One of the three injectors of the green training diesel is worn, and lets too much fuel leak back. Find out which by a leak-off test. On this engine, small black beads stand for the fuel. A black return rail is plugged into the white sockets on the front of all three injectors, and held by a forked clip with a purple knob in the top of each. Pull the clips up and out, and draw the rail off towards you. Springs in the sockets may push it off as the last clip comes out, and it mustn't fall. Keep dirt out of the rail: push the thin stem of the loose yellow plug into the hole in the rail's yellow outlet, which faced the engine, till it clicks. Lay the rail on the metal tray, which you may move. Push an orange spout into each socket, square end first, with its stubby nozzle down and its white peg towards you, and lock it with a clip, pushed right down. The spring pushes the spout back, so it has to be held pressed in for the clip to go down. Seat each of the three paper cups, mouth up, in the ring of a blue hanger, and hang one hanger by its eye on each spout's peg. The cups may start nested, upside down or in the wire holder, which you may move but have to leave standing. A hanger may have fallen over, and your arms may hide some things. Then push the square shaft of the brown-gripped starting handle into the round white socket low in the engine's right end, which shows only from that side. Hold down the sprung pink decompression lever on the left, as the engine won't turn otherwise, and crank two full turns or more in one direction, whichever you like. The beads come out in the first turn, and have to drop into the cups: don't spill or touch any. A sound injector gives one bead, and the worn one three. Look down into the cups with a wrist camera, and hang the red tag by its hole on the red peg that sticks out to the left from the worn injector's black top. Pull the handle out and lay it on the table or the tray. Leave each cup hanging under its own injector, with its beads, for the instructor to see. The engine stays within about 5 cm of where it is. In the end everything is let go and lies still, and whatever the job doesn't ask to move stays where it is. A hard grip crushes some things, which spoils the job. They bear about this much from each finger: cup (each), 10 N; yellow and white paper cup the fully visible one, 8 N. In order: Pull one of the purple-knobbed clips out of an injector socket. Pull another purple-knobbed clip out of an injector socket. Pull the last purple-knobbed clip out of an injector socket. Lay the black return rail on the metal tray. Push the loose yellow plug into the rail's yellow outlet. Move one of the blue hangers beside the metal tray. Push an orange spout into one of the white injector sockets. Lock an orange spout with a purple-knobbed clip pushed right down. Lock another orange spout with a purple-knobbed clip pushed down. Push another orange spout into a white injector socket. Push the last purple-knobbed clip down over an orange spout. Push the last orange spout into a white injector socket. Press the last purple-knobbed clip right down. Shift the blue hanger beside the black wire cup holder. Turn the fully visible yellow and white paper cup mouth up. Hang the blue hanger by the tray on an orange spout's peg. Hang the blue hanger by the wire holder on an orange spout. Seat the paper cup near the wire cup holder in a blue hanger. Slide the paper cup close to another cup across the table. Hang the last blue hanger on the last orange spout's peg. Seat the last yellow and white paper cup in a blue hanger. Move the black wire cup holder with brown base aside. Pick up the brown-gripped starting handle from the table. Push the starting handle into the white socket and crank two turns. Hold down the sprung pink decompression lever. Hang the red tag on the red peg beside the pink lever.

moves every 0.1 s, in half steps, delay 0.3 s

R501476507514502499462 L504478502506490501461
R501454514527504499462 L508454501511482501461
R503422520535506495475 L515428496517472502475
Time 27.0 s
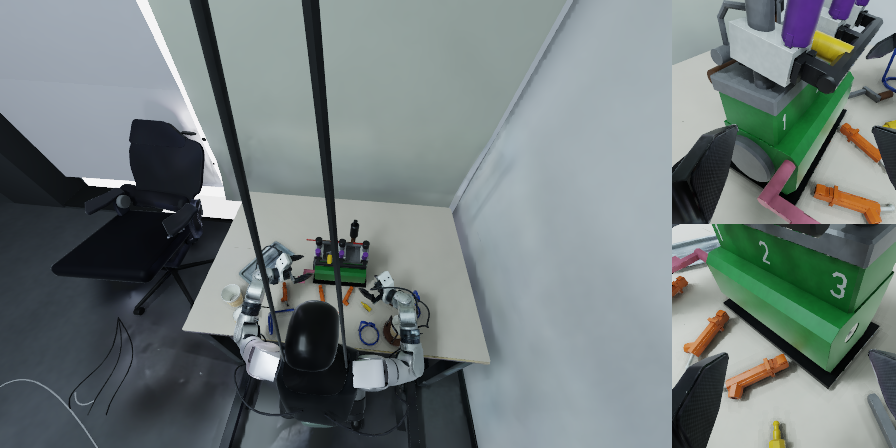C550 R530724362437541566575511565082e557713289 L474711375587521544545499411082e426716312

R506404523535506493494 L515418493519466505494
R509394521533504494500 L513430490518472506500
R509392518532500498500 L508450491512478506500
R512416511524498501500 L502478496505488503500
R511436507518496504500 L500490497501494502500
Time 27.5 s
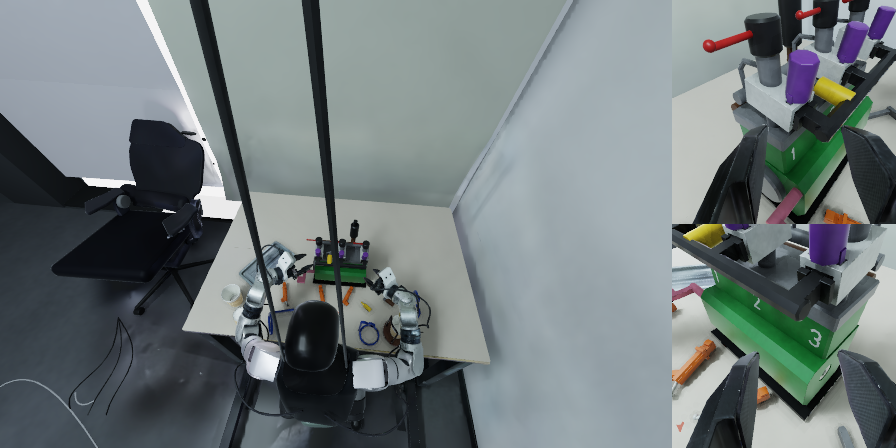C550 R531711366440529575577496563045e557712291 L476699375578518560559509420044e427716313

R507468502508496504500
R503484500
R500496500
hold
hold
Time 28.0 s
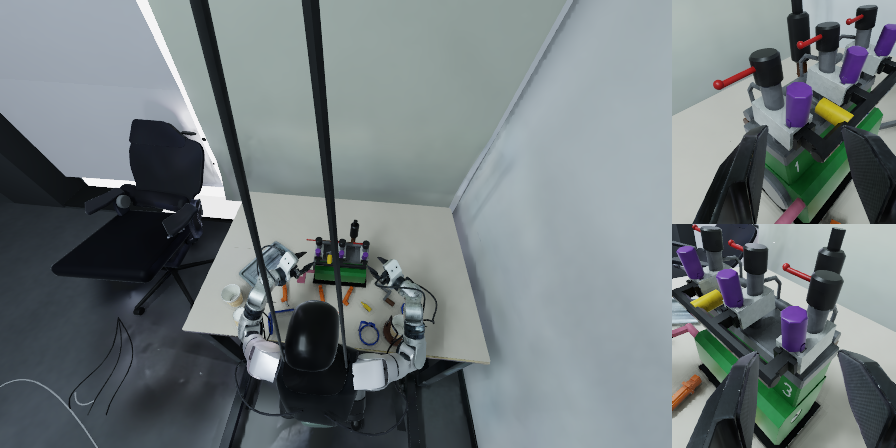C550 R533696368439518578577487563045e558709295 L477695374573518566565513425044e428715315

R486500518503500498500 L516502518503498500500
R471504538505502496500 L533506532504498502500
R464512549 L544512542
R464520549 L542518543
R479516532 L525516529
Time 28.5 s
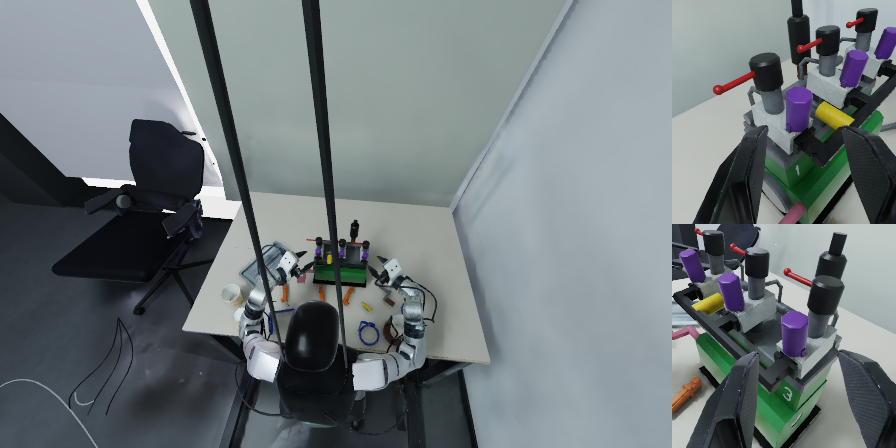C550 R531695371439516577576485563045e557709297 L479694376573516566565514425044e429715316

R491512515 L511512514
R500508503 L501506504
L502504503
R498504501502500499460 L501504502501500502460
R498504501502500499460 L501502502501500502460
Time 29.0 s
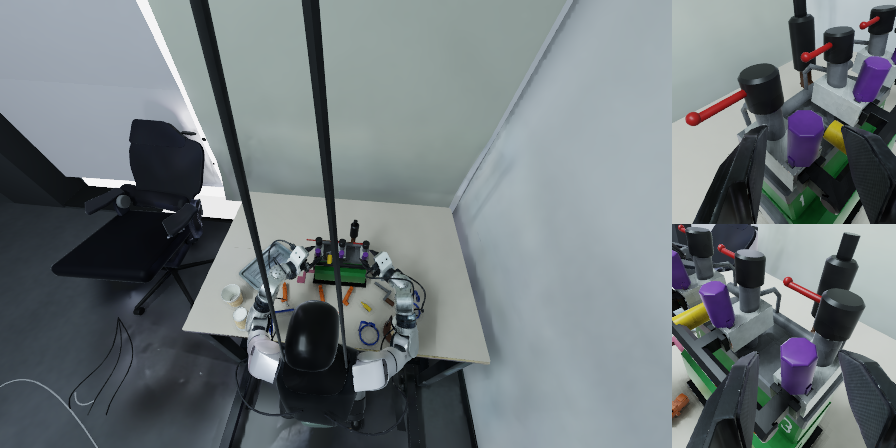C550 R527697377440517578577485563045e554709302 L484696381573517567565515425044e433714319

R498502501500500500469 L501500502501500502470
R498502501500500500482 L502502499500502500481
R498502501500500500482 L502502499500500500481
R498502501500500500482 L502502499500500500481
hold
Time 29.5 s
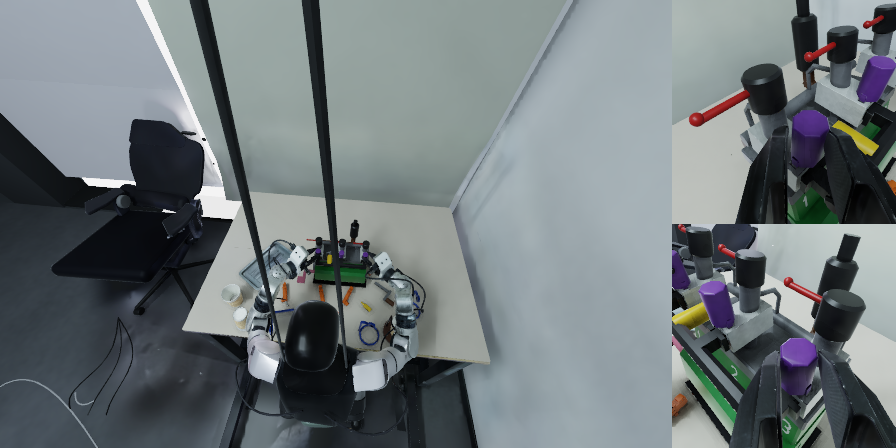C550 R526698377440516578576484563019e554709302 L484696382572517567565515426019e434714319

hold
R500484497 L501484494
R499464493 L500466490
R498448488 L500448487
R498434484 L499436483
R498454488 L498456488
R499482493 L496482495
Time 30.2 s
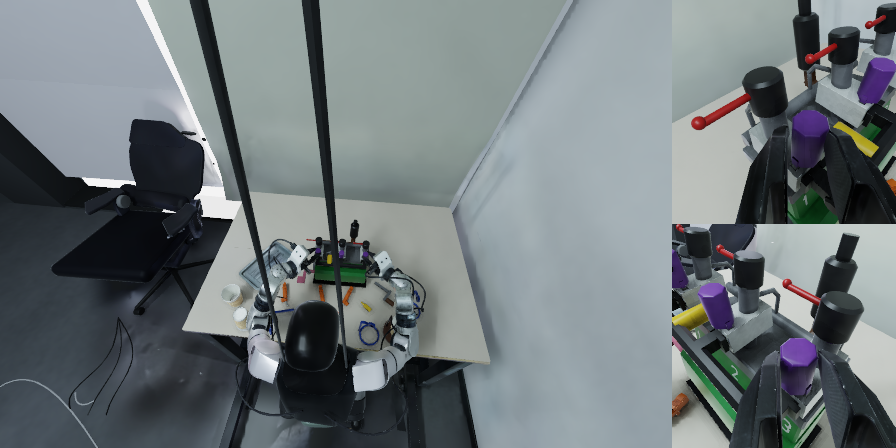C550 R527696376440518578577485562019e554708302 L484694381571518568566516427019e434713321

R500494497 L494492499
R500492497 L496490501
R500492497 L496490501
R500492497 L496490501
R499494498 L497492502
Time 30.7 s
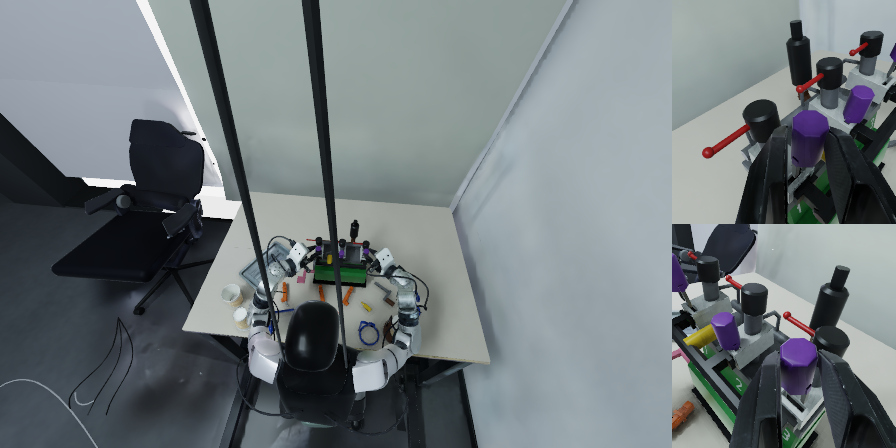C550 R526690375440517578577484562019e556705304 L485688379573518566565515425019e434710323

R499496498 L498494501
hold
hold
hold
hold
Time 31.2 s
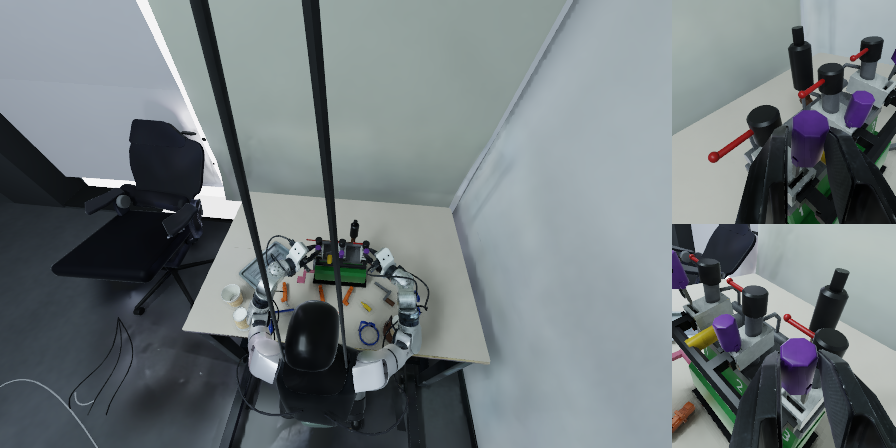C550 R526689375440516578577484562019e556704303 L484687379572517567565516426019e433709323

R526506482486500486490 L472508484493504513490
R553512463475500471490 L444516465487508526490
R581520444468500456490 L421522445483514539490
R587530433466496450490 L419526434479522545490
R594538425472494443490 L417534433477524551490
R591536425482492438490 L419540434478526553490
R584532426494490438490 L424548440480526559490
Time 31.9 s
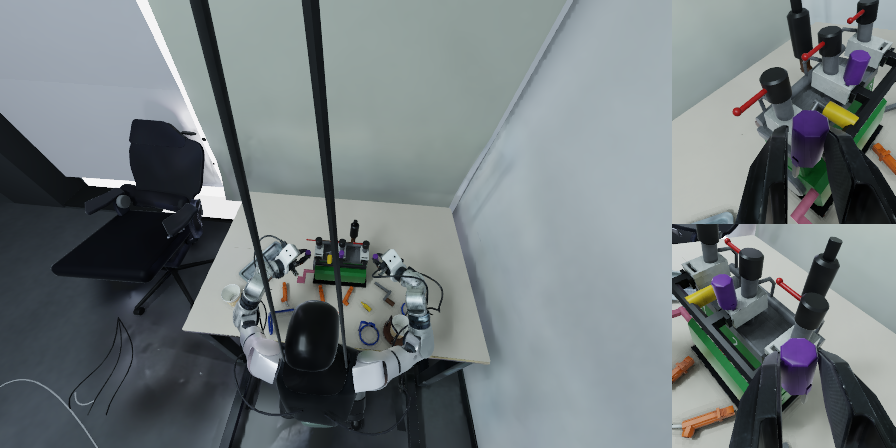C550 R536690367445538574572477565019e562696298 L473689373571534562558522422019e424702320

R577524429506486437490 L424550446483526562490
R575522430515484435490 L426556454487524567490
R577518429519484431490 L423566461488522568490
R578528428519488431490 L425574470489520570490
R580538427517490431490 L426580474489518573490
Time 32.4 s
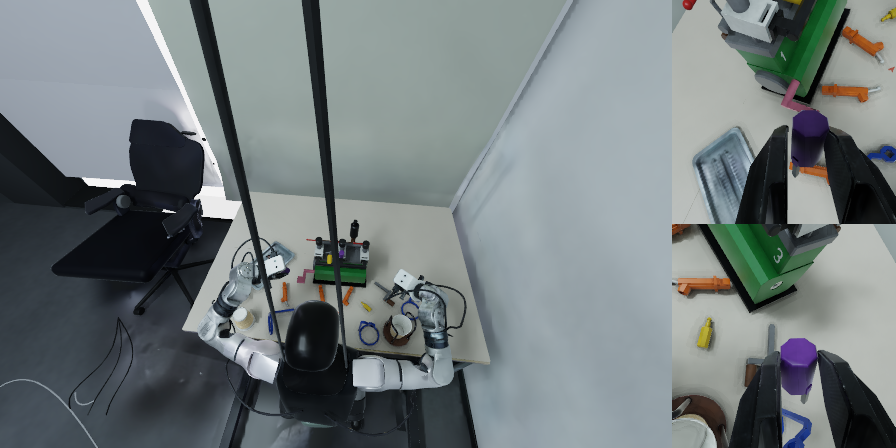C550 R555701350464568564553459574019e567689280 L456698359557570543530531410019e410687307

R580548427509490434490e471528416 L428588483486514570490
R578558425502488438490e469514420 L425598486485510568490
R577566429492486442490 L425604493481510563490
R581576431486488447490 L427608494479512560490
R582588435470486450490 L430614499474514554490e509534531
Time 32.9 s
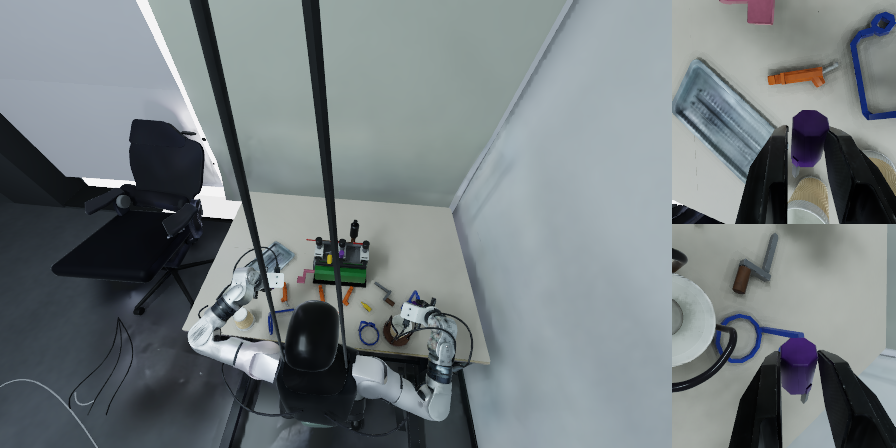C550 R571711333491573568520435573019e563699264 L441715353519594529500529404019e408682302

R582598435457484452490 L424616501471514551490e513536533
R577604446441480458490 L439598500474514538490
R574604454433480461490 L449580497480512529490
R565598469429480465490 L469556499491506517490
R554592475427480469490 L482548499495502509490
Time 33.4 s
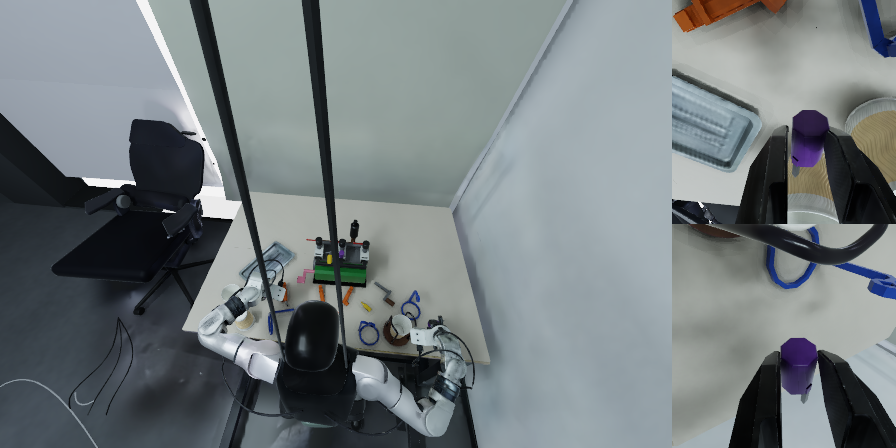C550 R587727322513582556486445582020e560699258 L428739352484598512479509403019e410688307

R541572478437486476490 L489544499
R530560474449492484490 L491542502
R518558468468498492490 L491528502
R514554469479500496490 L491514502
R509554473489502499490 L490504500502498503517e500490503
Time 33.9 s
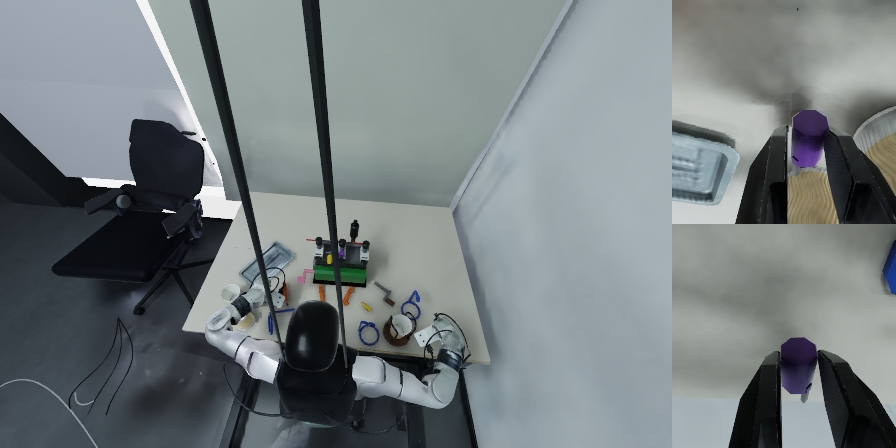C550 R597742322527594522462489592020e566694272 L424752351476597506474500404019e412693310

R508552481493504498490 L492504499501498502517e500488503
R508536481493504498490 L495504494498498501514
R509518483495504497490 L497506492
R508510481494502499517 L496500498
R506508482494502499517
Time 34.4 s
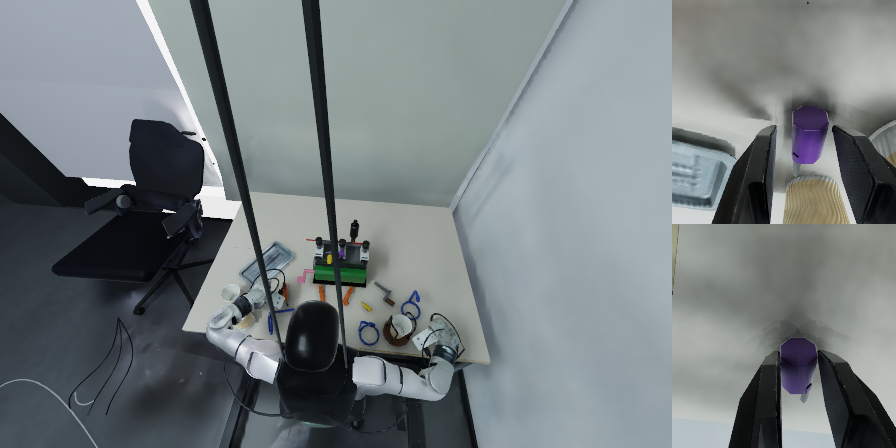C550 R598752321529595514460498592020e566697276 L424754352475597507474501403035e413693311

R506508482494502499515
R506506482494502499500
R504504486
R504502492
R503502495
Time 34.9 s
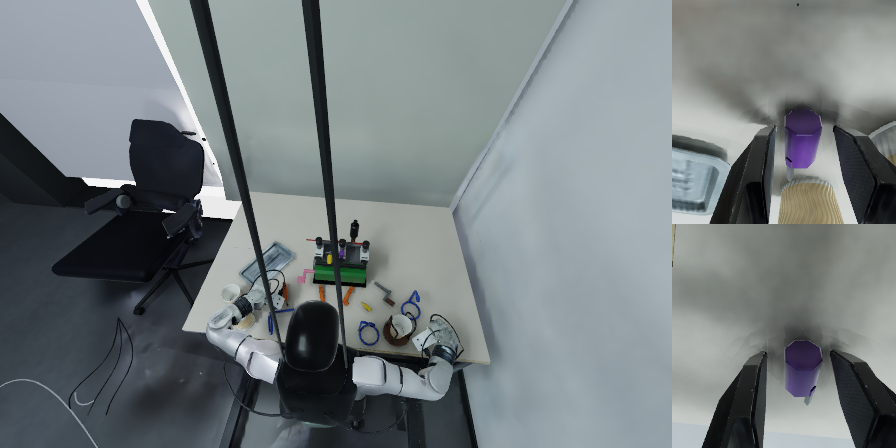C550 R598753320529595513460499592036e566698276 L423754351475597507475500403035e413693311

R502502496
hold
hold
hold
hold
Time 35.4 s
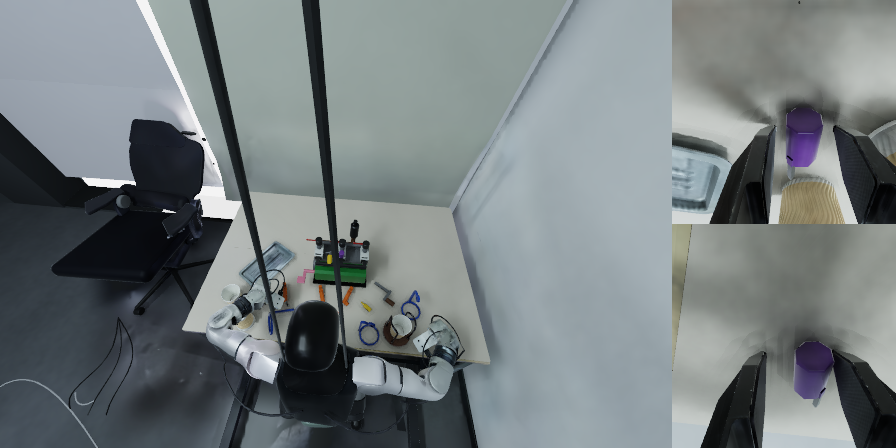C550 R599753319529595513460500592036e566697275 L423754352475596507474500403035e413693310

hold
R495480497 L504478499
R491458495 L509456498
R478424507507490509500 L534434504508502488500
R470398529515478519500 L560426514519506475500
R456390550523474535500 L589422522530512461500
R443396563527476547500 L606422528538516455500
R432412572531490555500 L616420533541518449500
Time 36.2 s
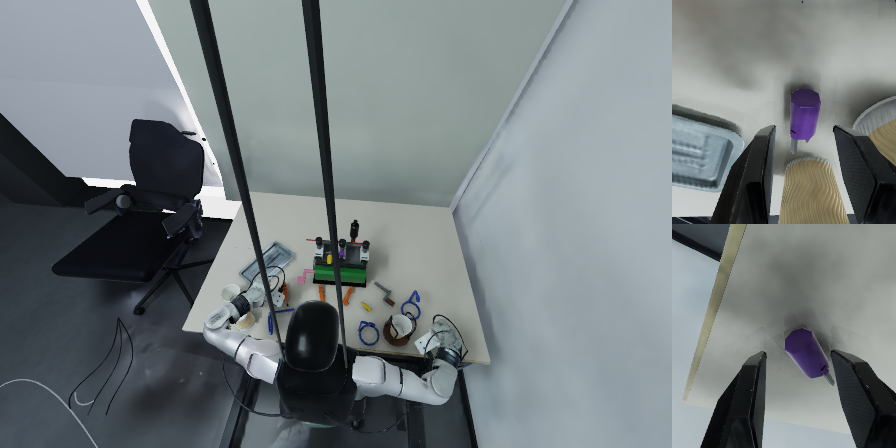C550 R598746316528595510459503591036e566693274 L426746352477597510474504404035e412690310

R428430567526500556500 L616422533543518448500
R423444571528512557500 L614422532542516446500
R422448575529520559500 L614422532543516448500
R418452577530528563500 L616422533543516448500
R412446585534528565500 L614422532543516448500
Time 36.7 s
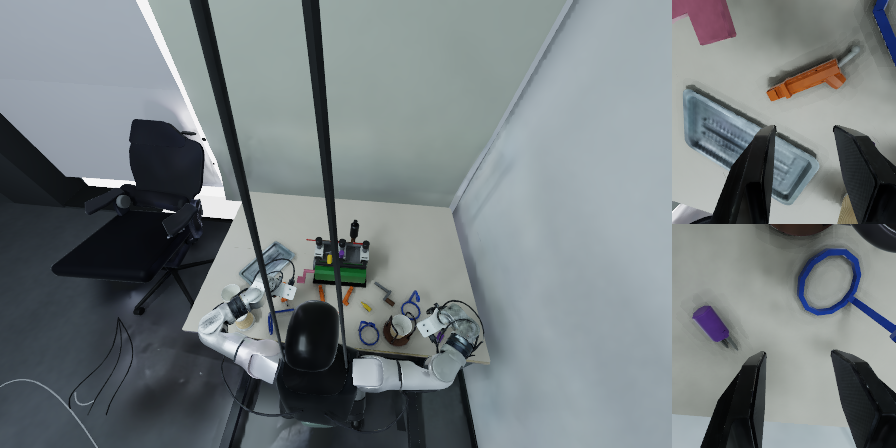C550 R586726330495595530454471584036e567684281 L448729359513592538471540413035e411687308

R411442584534528565508 L612424531542516446500
R408436583535530567508 L609424531543516448500
R406434577533530568505e500494487 L587438526535512457500
R403430571533528571500e501496489 L563450524529508469500
R402428563529526572500 L531468516518504484500
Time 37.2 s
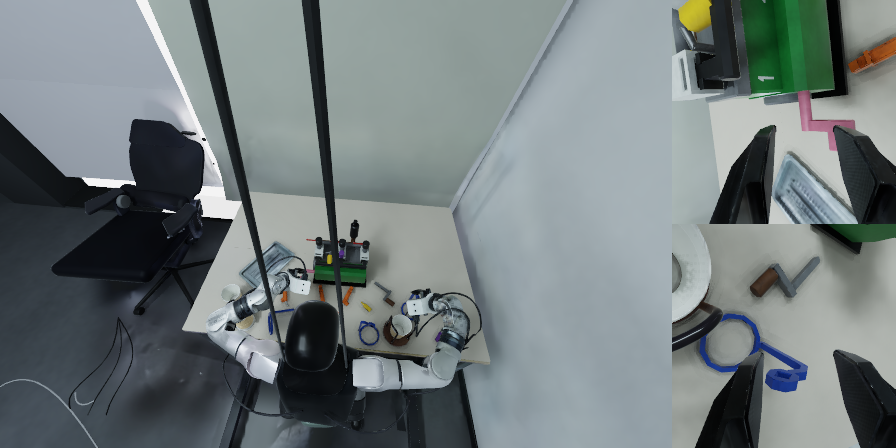C550 R569718345465579551490443582041e567686282 L474713365551563558485573434035e413692312

R399428557526526574500 L513484510509502493500
R395426548520524573500 L501496504
R391428543516520574500 L501496504
R386434537506516572500
R382442532497514571500
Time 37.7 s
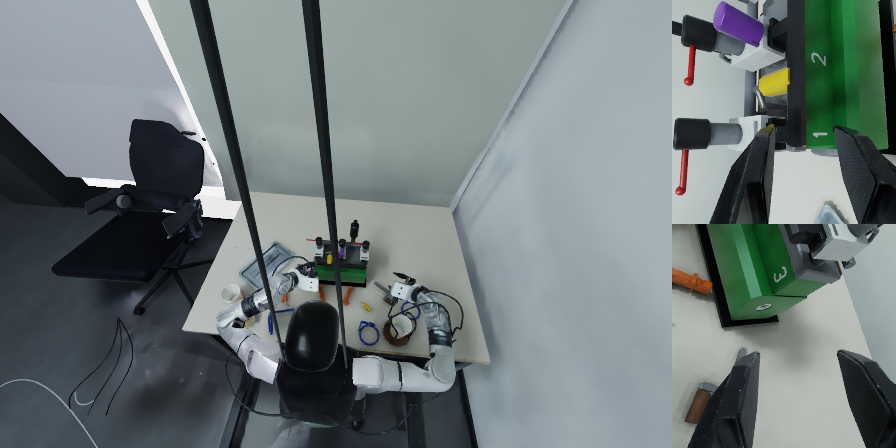C550 R547706359446541574542437566044e567687281 L484705368563544563496584446035e417697316

R378464530484510564500
R377480528473506560500
R400500525469504542500
R425516518470502526500
R462512510482502512500
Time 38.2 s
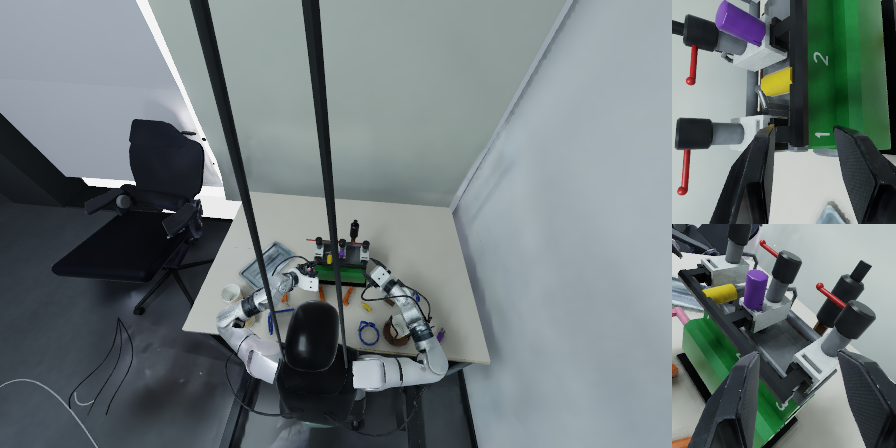C550 R523695367441514579571464560044e566693287 L484705369563544564496584446035e417697316

R482500504494500505500
R498492501
R498486501
R498484501
R498484501
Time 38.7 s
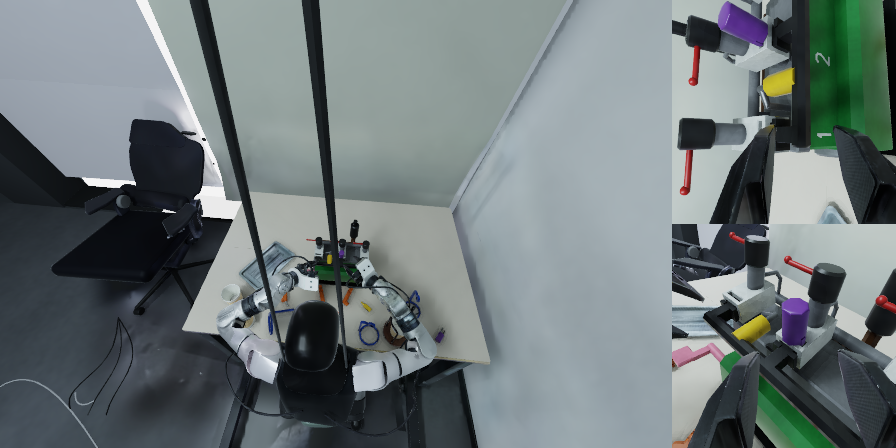C550 R512698370439518577576485563044e562697297 L484704369564543564496584446035e417697316

R497484502e497508505
R498488501
R498494501
hold
hold
hold
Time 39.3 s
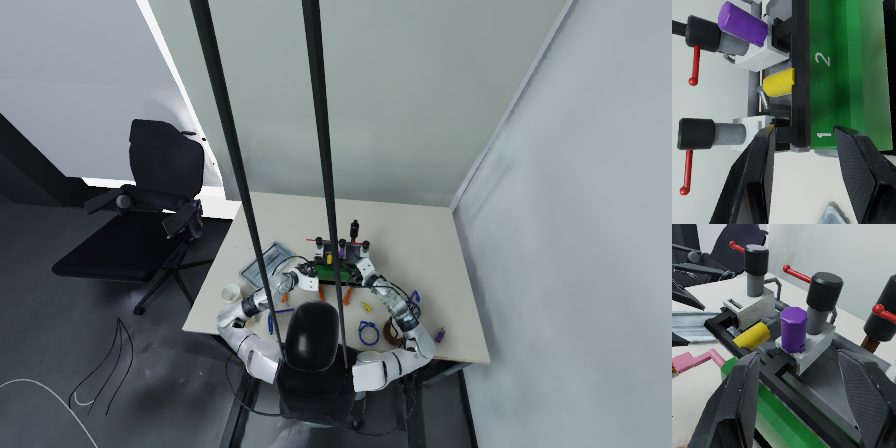C550 R511696370439516578576485563044e562698298 L484704369564544564496584446035e417697316

R485504517 L513508513501498502500
R473506537499502498500 L525514529
R469514550 L531522536
R471522551495506497500 L527526537
R485522532495504497500 L516518523
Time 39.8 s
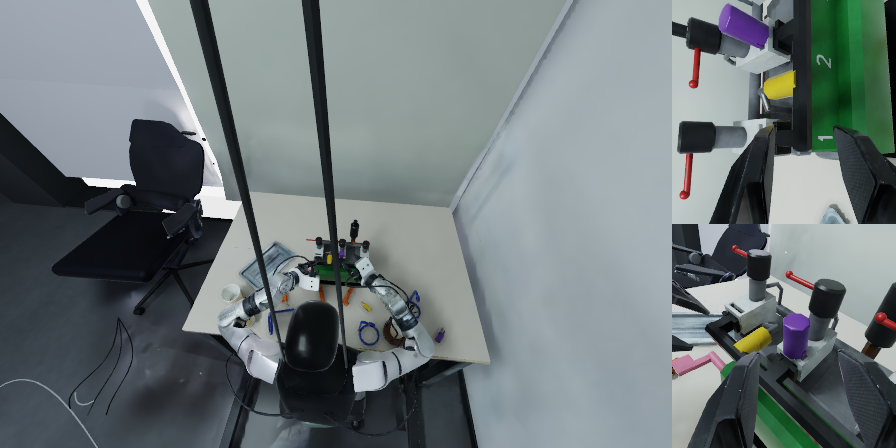C550 R509695371438515577576484563044e561698299 L486705370564543564496584447035e419698317

R497516515496504498500 L506510511
R505510506
R502504503
R501504502499500498460 L503496500501500502465
R501504502499500498460 L503496500501500502465
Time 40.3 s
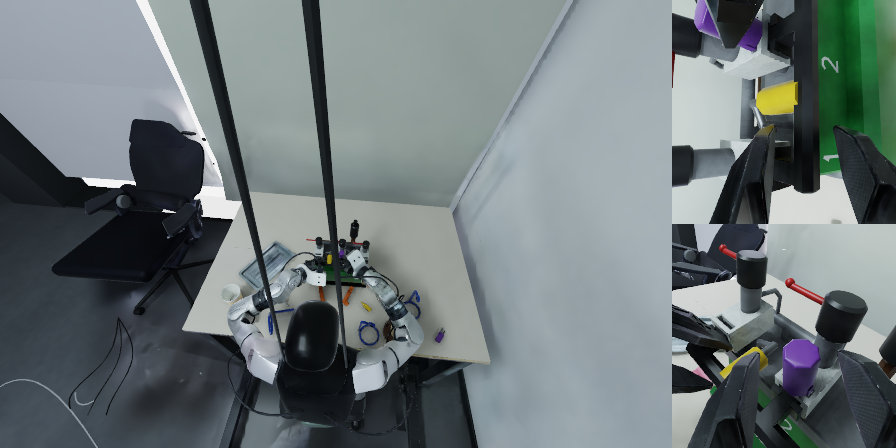C550 R504697378440517578576484562044e556699307 L490709375563544564496584446035e424700321

R501504502498500501470 L500498500501500502479
R501502502500500500481 L502500499500500500487
R500502500500500500482 L502500499500500500487
R500502500500500500482 L500500500500500500487
L500500500
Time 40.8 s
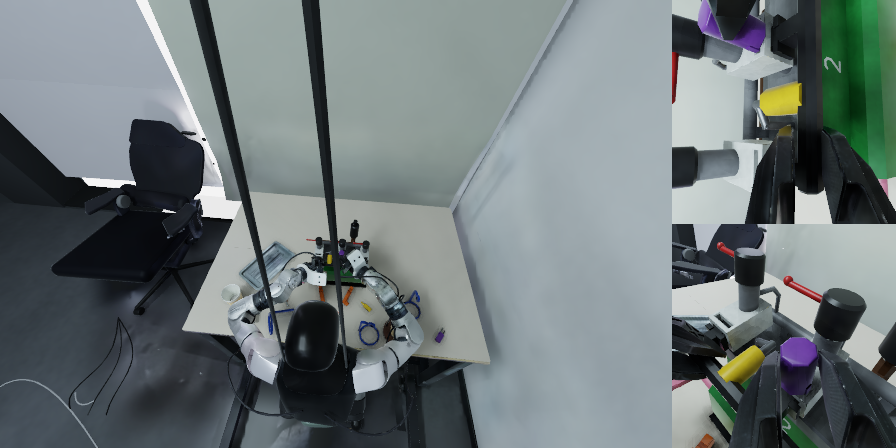C550 R505698379440517578577484562019e556699307 L490708375562544565496584447014e424699322

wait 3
R500482497
R499464493
R498446488
R499430486
R497436487507498502490
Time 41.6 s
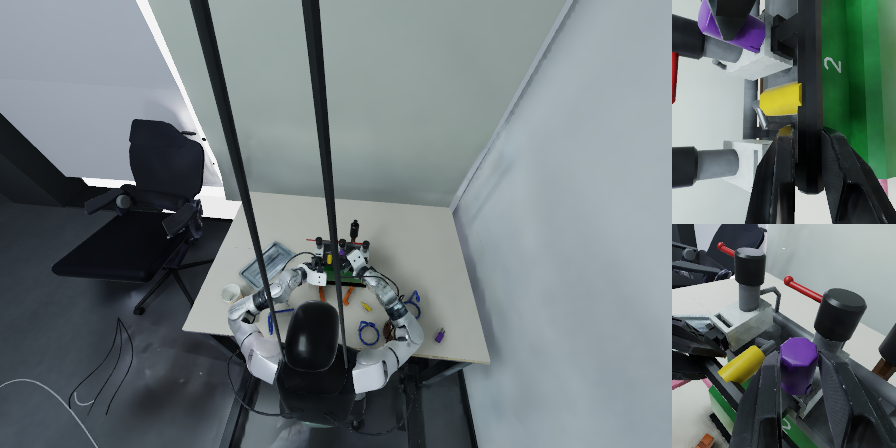C550 R505698379440518578577484562019e556699307 L490708375562544565496585447014e424699322

R498460491507500502490
R498494494
R499492496
R500494497
R500494497
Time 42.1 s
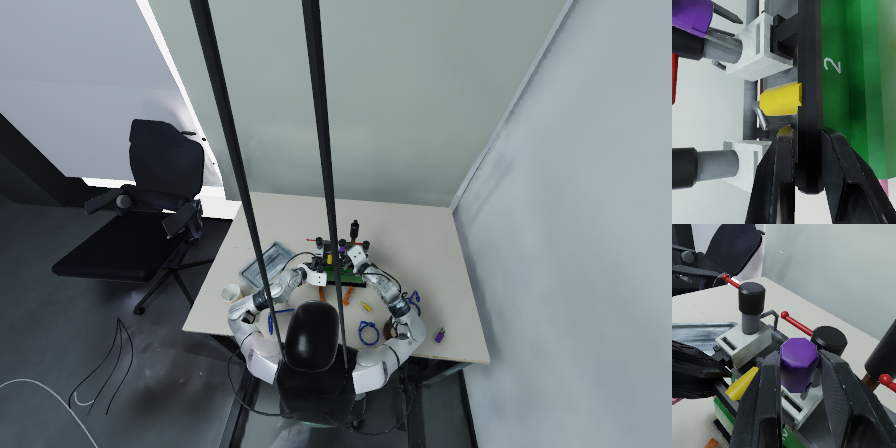C550 R505689377441518579577484562019e556695308 L490708375562544565496585447014e424699322

R499494498
R499496498
hold
hold
R527496492504492486490 L497504487
